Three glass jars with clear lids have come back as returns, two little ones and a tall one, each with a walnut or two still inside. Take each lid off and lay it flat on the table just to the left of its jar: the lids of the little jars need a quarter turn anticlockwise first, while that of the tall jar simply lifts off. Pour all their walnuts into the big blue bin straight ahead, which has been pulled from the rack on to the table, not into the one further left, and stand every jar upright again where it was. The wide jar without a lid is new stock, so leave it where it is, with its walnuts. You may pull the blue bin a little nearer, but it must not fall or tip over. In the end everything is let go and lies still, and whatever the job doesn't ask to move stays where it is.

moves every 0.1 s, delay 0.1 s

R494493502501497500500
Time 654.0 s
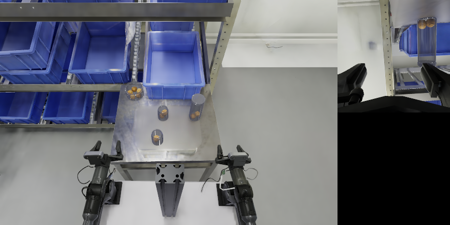C557 R575722345496525597400492498079 L430719348503512599401510502079

R488487505503494500500
R473481511501486500500
R461475517499480499500
R448473522499476499500
R442475525500475499500
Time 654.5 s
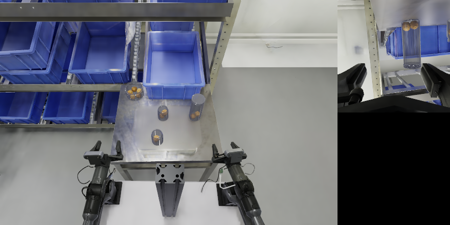C557 R566720348479529593402490482079 L430719348503512599401510502079

R436482524501475500500
R432487522503475501500
R429492519505477502500
R427494516506478503500
R427495514508479503500
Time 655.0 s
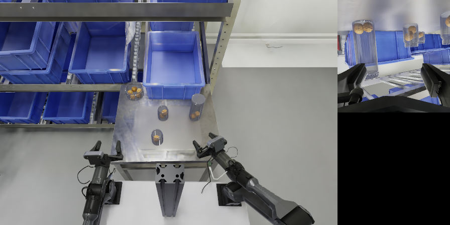C557 R540720355449534579415490449079 L430719348503512599401510502079

R427496513509481505500
R425499509511482505500
R424500505513482506500
R432505503512485505500
R439510502510488505500
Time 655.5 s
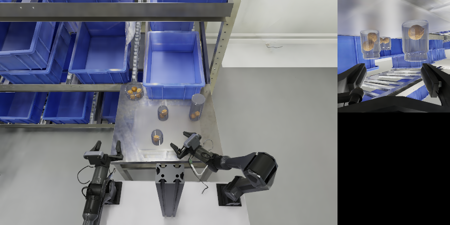C557 R511729357429532563432493427079 L430719348503512599401510502079

R456509502507492503500
R469506502506494502500
R483494503505497503500
R490484503505498505500
R493477503506499506500
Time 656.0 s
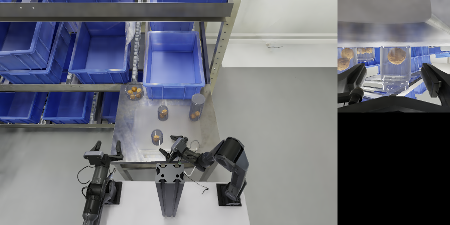C557 R498741357425534556439496421079 L430719348503512599401510502079

R493475503506499506500
R493475503506499506500
R494475503506499506500
R495478503505499505500
R496483502504500504500
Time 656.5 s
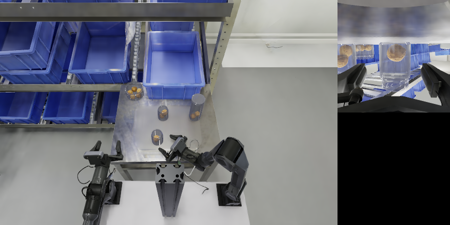C557 R497738357424530557439496421079 L430719348503512599401510502079

R498490501
R499496500
hold
hold
hold
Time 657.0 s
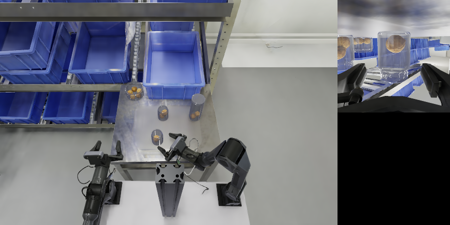C557 R496735357423527557440497420079 L430719348503512599401510502079

R494500506 L500500500500500500492
R487500512501500502500 L500500500500500500492
R478510519500500501500
R473523523
R476525521498501498500
R481522517
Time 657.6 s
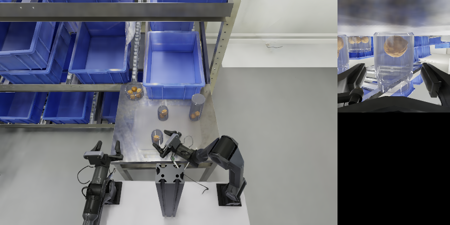C557 R488737363422524558440497420079 L430719348503512599401510502071

R488516511
R493514508
R497510504498500498470 L505498500498503505500
R499506502498500498470 L510497500496507510500
R501504501499500499483 L524490502493516523500
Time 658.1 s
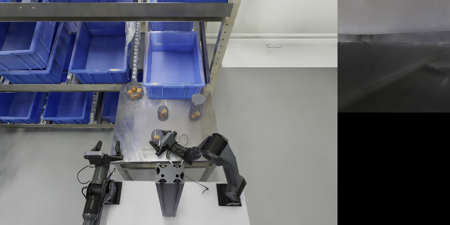C557 R483742367422525558440497420065 L431720348504514599400508503071

R501504501499500499486 L536480503491525533500
R501504498497499496486 L546467505493533541500
R501504496496497494486 L551463506494537544500
R503493493502487490490 L554467507496539544500
R505482491509476488490 L553471506496538542500
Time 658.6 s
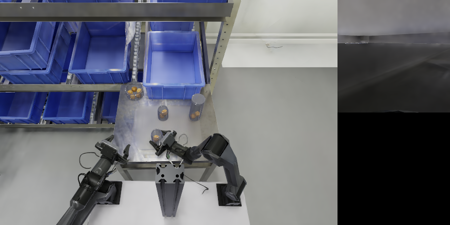C557 R483742367422528556441498419064 L445716349530539587418464544071

R504483493508480491490 L538477505499528529500
R509475495513477491490 L541478504499531527500
R513466499517474491490 L549478504498537530500
R520460502522470488490 L557477505499545534500
R523459502524469486490 L560477504499549534500
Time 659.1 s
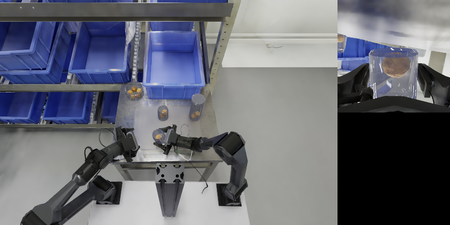C557 R487736364412535532474519405064 L463711352543563564476439576071

R524464503522475486490 L561479503501551532500
R525468506519481486490 L561480502501553530500
R519474508513490491490 L555483503502547524500
R514478510508496495490 L549484504503542519500
R508485510503502499490 L537486501502530511500
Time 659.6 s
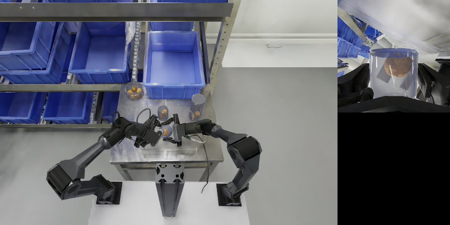C557 R495723364411545510515548413064 L487708359542585532557448564071

R504490511500505501490 L527487499501521506500
R502493512499507502490 L515485494500511502500
R502494513498507502490 L507482490499506499500
R502494513498508502490 L503480488499503497500
R502494513498508503490 L501480488499502497500
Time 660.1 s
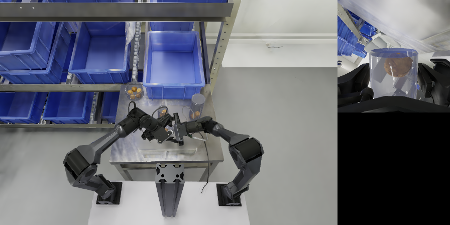C557 R496721363412547508519549415064 L496710362539589524575454547071

R502495512499507502490 L501480489499501497500
R501497510500506502490 L501480489498501496500
R501499506500504501490 L500483490499500497500
R501500503 L500487492
L500492496
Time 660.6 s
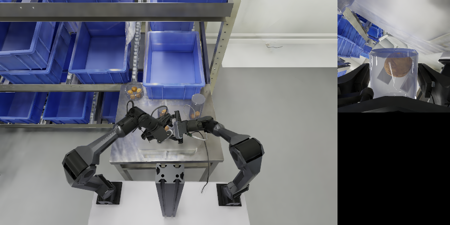C557 R497720367412545513512549414064 L496706360540589523575454547071

R500501498 L500497498
R500502498
R500502498
R500502498
hold
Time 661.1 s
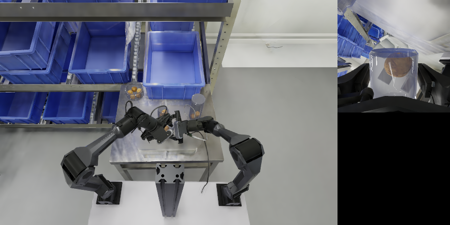C557 R497720367412545514511549414064 L496705359541588523575453547071

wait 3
L503502506501500498500
L506504511502501497500
L506510514502501497500
L505516515
L502518512499500500500
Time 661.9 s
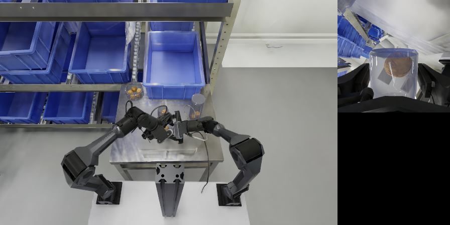C557 R497720366412545514512549413064 L498705361544587524574450545071

L501516510
L501511507
L501508505
L501507504
L500506504
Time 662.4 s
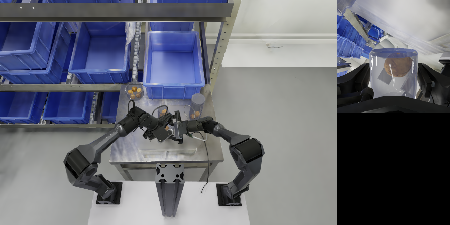C557 R497720366412545514512549413064 L498709363544587523574451545071

L500505504500499501492
L500505504500499501492
L500505504
L500504504
L500502502
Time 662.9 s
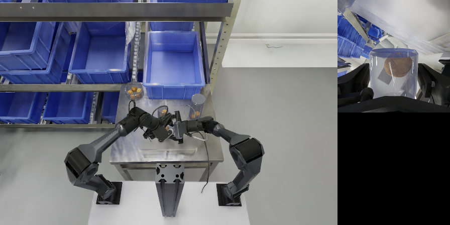C557 R497720366412545514512549413064 L498710363543587523574451545064

L499502501
L499501501500500500477
L499501501500500500477
L500499501500500500483
L500499501500500500483
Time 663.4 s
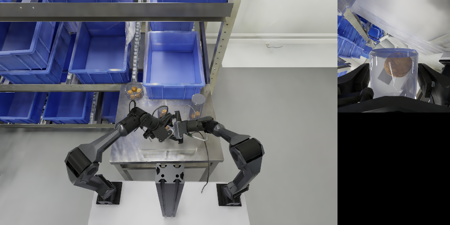C557 R497720367412545514511549413064 L498710364543587523574451546059

L504497505500494494483
L507495510500488488490
L507493513496473477490
R499498499 L507489515492458467490
R498495499 L504486515486445459490
R498492501497501503490 L502482516481436453490
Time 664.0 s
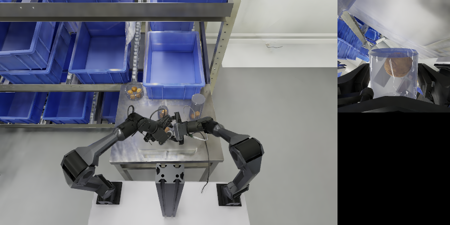C557 R498723366413548513515550415064 L498713363549582530561443555058

R497491501498501503490 L503483511482444457485
R497492499499500503490 L503486505487456464487
R498496497 L503491501492467474487
R498497498 L503494500493472478487
R499498498 L501496501494476482490
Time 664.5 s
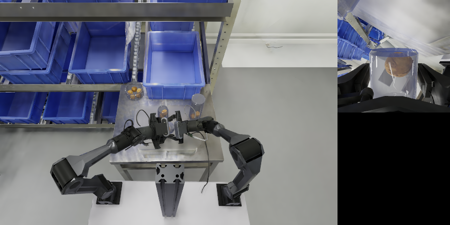C557 R497721367412546515511548413064 L496711364552567553479449584055

R499499498 L500497502495478484490
L499498503495478485490
L498499503495477485490
L496502502494477487490
R499501498 L494505500492477489490
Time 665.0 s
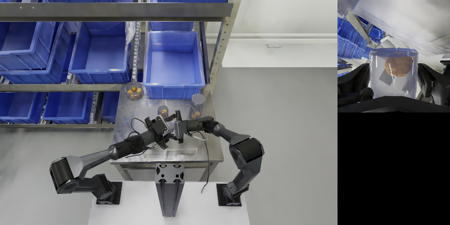C557 R497720367412545514510549413064 L497711363547561565440468573055

R500503499 L487496493494484496490
R501503501 L482487486496490502490
R503498514503505499490 L460486485491489504490
R507495530505510499490 L441488487484485503490
R510483556510518500490 L437512502479483504490
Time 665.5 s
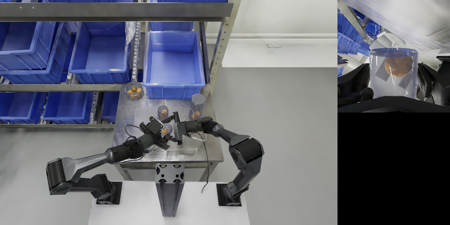C557 R495719365411543511513550414064 L491708357539565565423485562055

R511474574514524502490 L448529516478483504490
R513467585517527503490 L463549527479486504490
R516467589517528503490 L472565532479487505490
R519467589517528502490 L479574530482491507490
R522465588517528501490 L483574527485494506490
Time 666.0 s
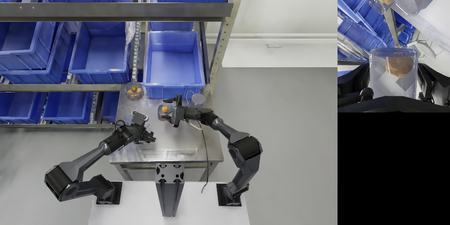C557 R495704391415531542488567427064 L471724362522586546409501541055

R526463586517527499490 L488560516491498506490
R529461584518527498490 L493548507494501505490
R533460582519526495490 L495533501497502504490
R536460580521525492490 L496524498498502504490
R543460577523523486490 L497513498499502503490
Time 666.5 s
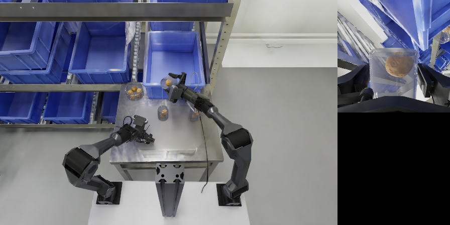C557 R501689424433515573467582454064 L467745366515593535407502535055

R548460574526523482490 L497507499500502503490
R551461567531521471490 L498503500500503503490
R552461561536520461490 L498503500501503503490
R546465546537518452490 L498503500500503503490
R541466534537516447490 L498502500500503503490
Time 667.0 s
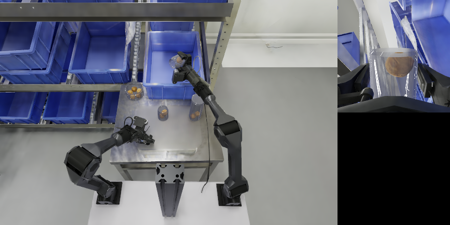C557 R515680454455500590490599495064 L467747366515593534406502535055

R534467520537514444490 L498502500500502502490
R530466511536513443490
R526467504533512446490
R522467501530510452490
R518468498523508465490
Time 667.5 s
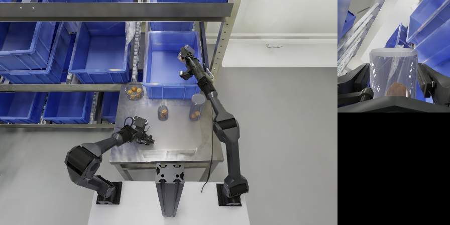C557 R526679465463491592558576531064 L467747366514593534407500537055

R515471497518506474490
R512473495512504484490
R510474494509503490490
R509474493507502493490
R508473493507502494490
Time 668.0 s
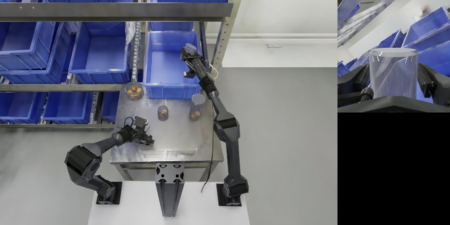C557 R529678466463488592574556537064 L467747366514593534407500537055

R509473493506502495490
R509474493506502495490
R508476494506502496490
R506479495505501498490
R503485496503501499490
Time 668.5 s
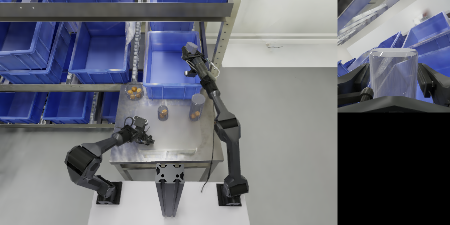C557 R530674466463486592577551538064 L467747366514593534407500537055

R501493498
hold
R500504501
R499505501
R499504501
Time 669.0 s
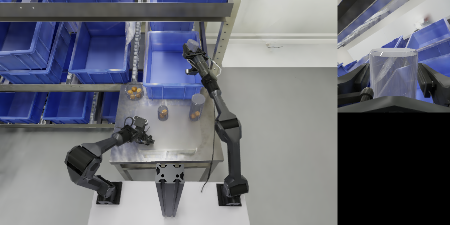C557 R531670465464483592577550540064 L467747366514593534407500537055

R499505501
R500504501
R500504501
R499504501
R500504501
R499503501
R499502500
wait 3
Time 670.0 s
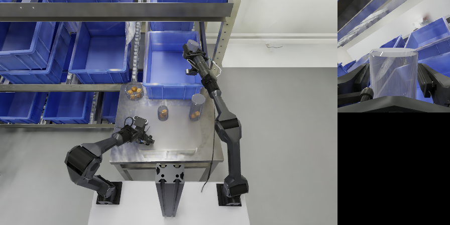C557 R531671465464484592577550539064 L467747366514593534407500537055

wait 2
R499502499497498506490 L501504500501501500490
R498504499493497512490 L501508501
R494508496485494528490 L501509501501501500507
R491510492478492540490 L501508502
R487512487472490550490 L501504502501500499524
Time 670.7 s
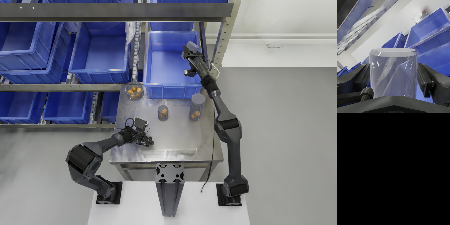C557 R530674465464488593566566535064 L466750365513594533408499538055

R483512482470489555490 L502501503501499499524
R477513475468489557490 L502499503502499499514
R473515469467488557490 L502499503
R466520456465487554490 L499495500500499500500
R460524445465485552490 L497491496497499501500
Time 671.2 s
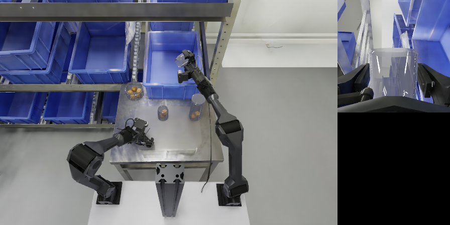C557 R521682454460501591500600498064 L465751365512594533407499538078

R456526436468485545490 L496479495497500502500
R456526432471486540490 L497466497498502502500
R459530431473488534490 L488456500503517510500
R461533432474489531490 L477454502506531518500
R464537433475490529490 L472457502507537521500
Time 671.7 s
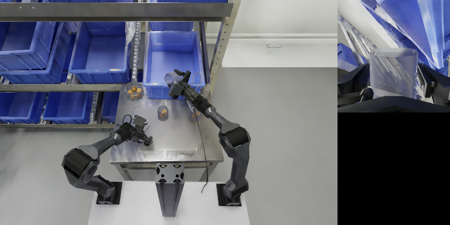C557 R504692426443514581453576454064 L463742364509595530412493546078

R466540434476492527490 L473460502508536520500
R468542434477493526490 L481468503507527515500
R470544435477494524490 L488474503506519510500
R473545436478494523490 L494483503504510505500
R474546436478495521490 L496490503503504502500
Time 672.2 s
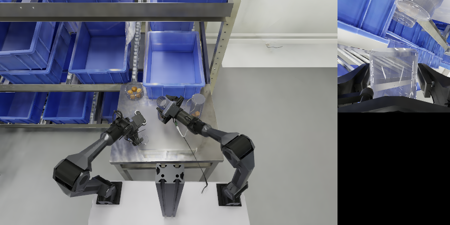C557 R492708396431520570440538430064 L455729366503593535441473576078

R476548436479495520490 L498494502
R478549436480495518490 L499495502
R482551447483495514490 L499495502
R486556459486495509490 L499495502
R492556478491497504490 L499496502
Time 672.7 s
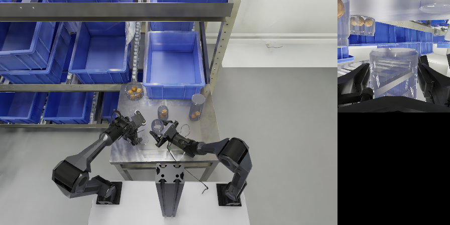C557 R484724370423522560439503421064 L454728366503593536443472577078

R496553489494498500490 L499497501
R499543496496499498490 L500498501
R500536497497499498490
R500526498
R501520499
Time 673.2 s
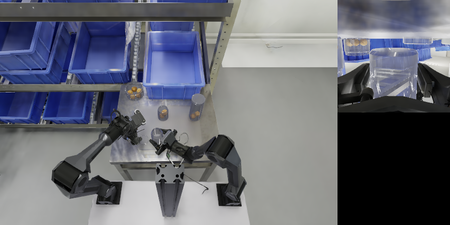C557 R483738367423526558440498420064 L454727366503593537443471577078

R501515499499499500516
R501514499499499500516
R501514498499499500512
R501516498
R501517498
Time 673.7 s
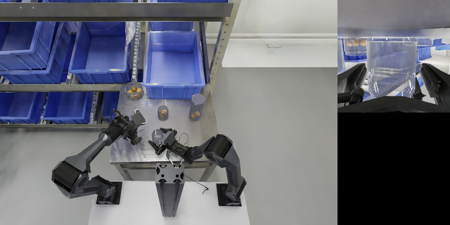C557 R483738367422525558440498420078 L454727366503593537443471577078

R501517498
R501515498
R501511498
R501507498
R501504499
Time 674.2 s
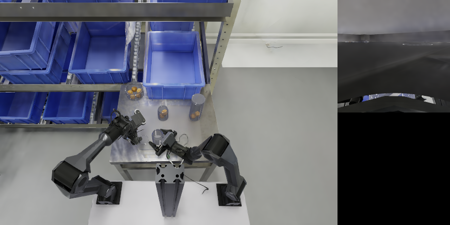C557 R483741367422526557440497420078 L454727366503593537443471577078

R501502499
hold
hold
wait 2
R504499497
R508499494
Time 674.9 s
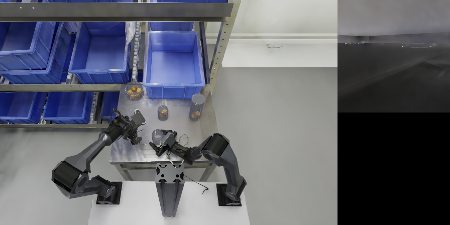C557 R484742366422527557440497420078 L454727366503593537443471577078

R517495487499500499500
R524489482
R537481486501503500500
R548477493503505500500
R552483520503510498500
